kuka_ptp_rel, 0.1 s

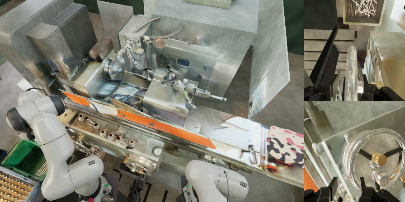R joints -19 -64 141 -128 -18 126 -98, 69 54 -17, 95 -14 -29, -20 45 -87, 44. L joints 29 47 21 -110 -34 122 1, 337 639 -63, -12 -46 -88, 96 -29 3, 48. Camera -146 -50 1169, 57 2 -82, 2 -100 -2

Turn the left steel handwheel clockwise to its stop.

R: GRIP(43.9)
L: PTP_REL {A1 -0.03, A2 0.03, A3 0.03, A4 -0.02, A5 -0.06, A6 0.00, A7 0.06}
L: GRIP(47.8)
